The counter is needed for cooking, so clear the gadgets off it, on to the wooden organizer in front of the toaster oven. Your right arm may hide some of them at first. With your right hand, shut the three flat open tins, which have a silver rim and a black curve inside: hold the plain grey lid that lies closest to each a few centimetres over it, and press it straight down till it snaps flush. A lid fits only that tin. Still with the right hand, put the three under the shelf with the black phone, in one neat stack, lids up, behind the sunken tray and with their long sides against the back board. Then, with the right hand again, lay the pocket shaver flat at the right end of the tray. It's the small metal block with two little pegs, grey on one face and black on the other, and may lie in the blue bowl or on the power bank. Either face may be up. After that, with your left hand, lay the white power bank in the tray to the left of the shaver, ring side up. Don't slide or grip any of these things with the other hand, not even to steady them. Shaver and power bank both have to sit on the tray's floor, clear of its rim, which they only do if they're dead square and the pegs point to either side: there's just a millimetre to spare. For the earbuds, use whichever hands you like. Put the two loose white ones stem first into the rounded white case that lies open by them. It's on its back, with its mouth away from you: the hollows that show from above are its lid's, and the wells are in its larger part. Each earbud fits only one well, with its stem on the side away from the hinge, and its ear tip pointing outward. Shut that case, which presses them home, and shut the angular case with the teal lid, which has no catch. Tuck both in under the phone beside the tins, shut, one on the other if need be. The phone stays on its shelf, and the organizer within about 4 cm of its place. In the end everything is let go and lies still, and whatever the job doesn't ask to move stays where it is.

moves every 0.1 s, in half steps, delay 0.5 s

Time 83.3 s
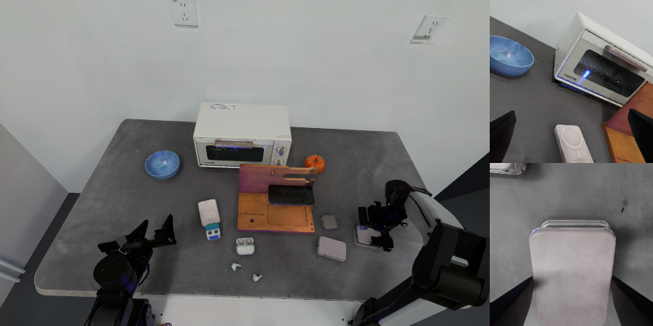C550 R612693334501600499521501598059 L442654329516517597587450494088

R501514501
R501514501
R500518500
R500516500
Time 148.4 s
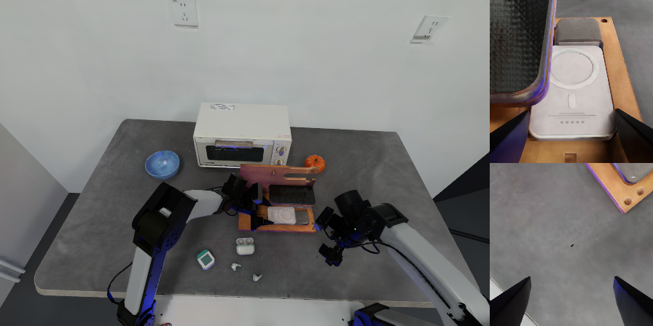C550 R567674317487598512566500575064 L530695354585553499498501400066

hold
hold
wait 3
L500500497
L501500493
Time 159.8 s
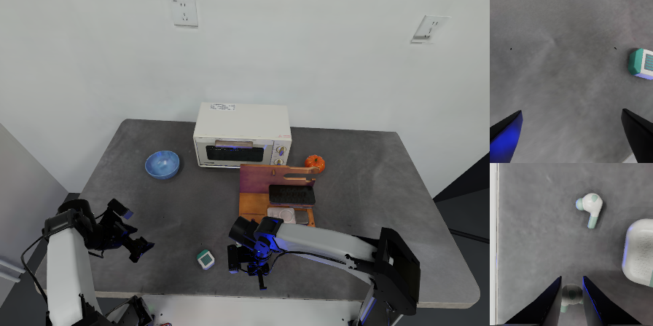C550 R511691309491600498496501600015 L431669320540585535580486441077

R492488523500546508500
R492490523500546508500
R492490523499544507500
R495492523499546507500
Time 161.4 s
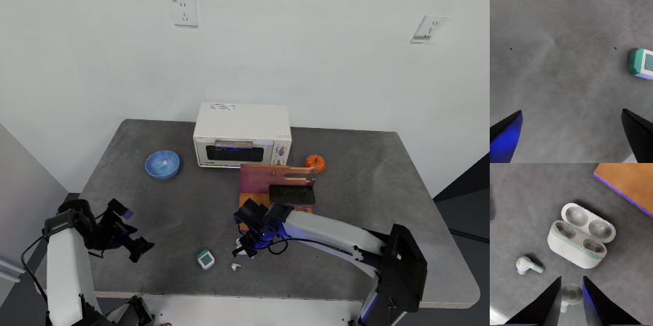C550 R509686321478597507586515549015 L431669320540585535580486441077

R499498516506512500500
R499498513506508500500
R499498513506506500500
R500498511
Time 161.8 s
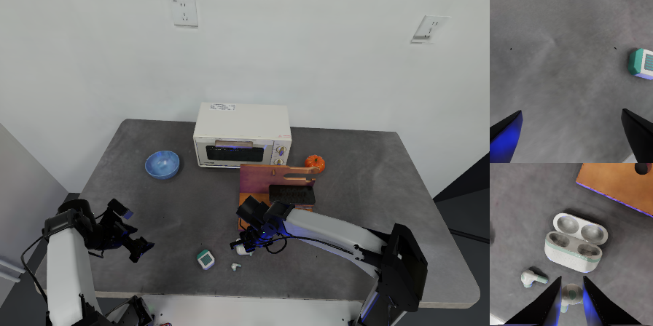C550 R508685322478597509592518534015 L431669320540585535580486441077

R500498511
R502498510
R500498508
R499500504
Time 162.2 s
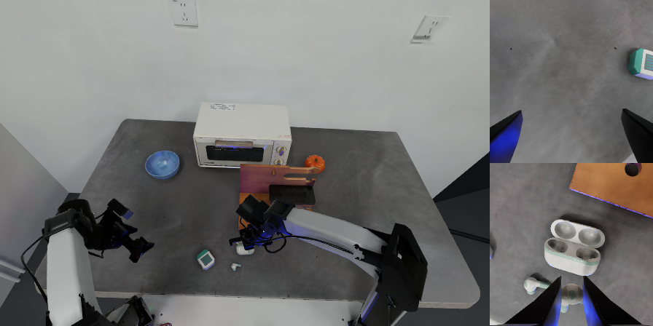C550 R508685323478597511594518529015 L431669320540585535580486441077

hold
hold
hold
hold
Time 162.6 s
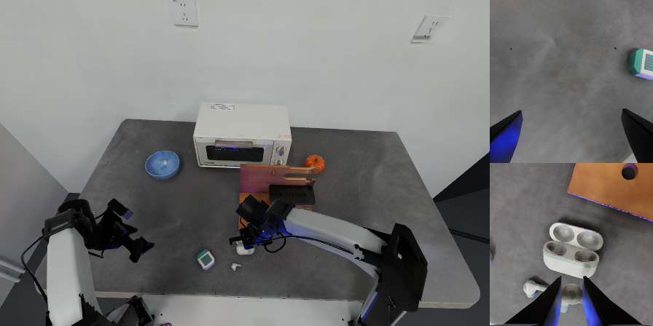C550 R509685324478597513594517529015 L431669320540585535580486441077

R501508528
R500514558
R500512555
R497522535
R493534521
R495530514
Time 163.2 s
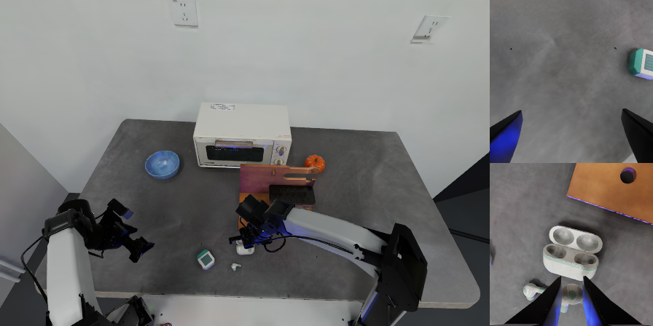C550 R508685326479597513594517528015 L431669320540585535580486441077

R497520494
R497514477
R497508477
R495504482
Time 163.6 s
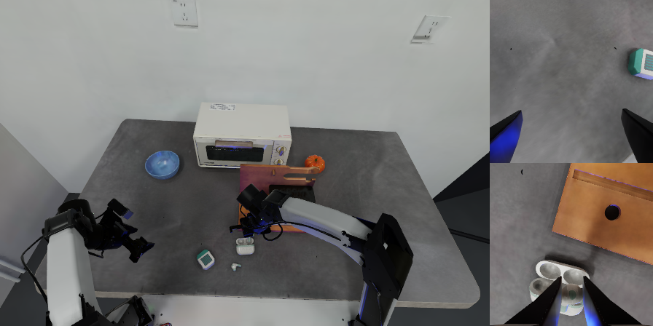C550 R508690335479597514595517527015 L431669320540585535580486441077

R498504484
R500506486
R498504487
R498504487
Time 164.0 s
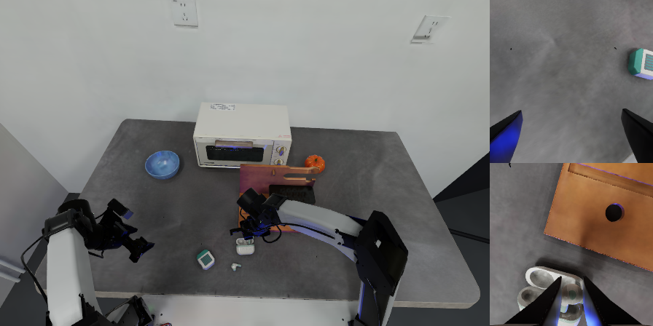C550 R509693333480597513595516528015 L431669320540585535580486441077

R498504487
R498504487
R500504486
R500504486
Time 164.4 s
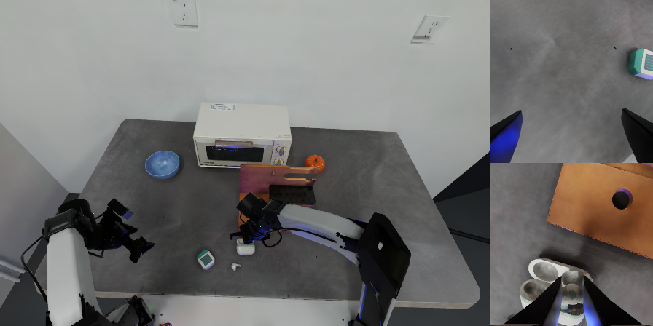C550 R509695331479597513594517528015 L431669320540585535580486441077

R500502492
R500502494
R500502494
R500502494
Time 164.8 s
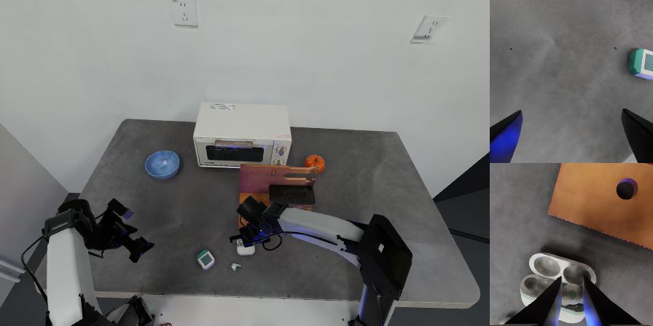C550 R509696329479597513594517528015 L431669320540585535580486441077

R500502494
R500500494
R500500494
R501500496
R500500497
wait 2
R501500499499498499514
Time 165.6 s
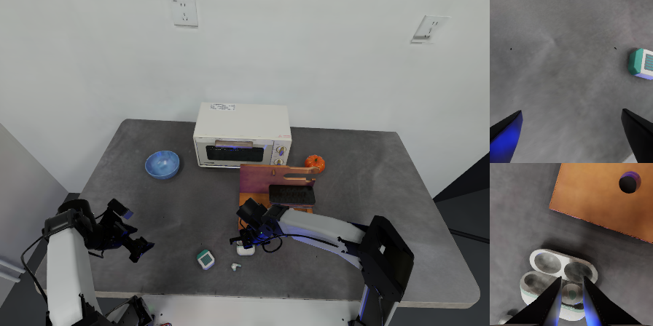C550 R508696328478597514594517528015 L431669320540585535580486441077

R501500499499498499509
hold
R497500503
R499500504
hold
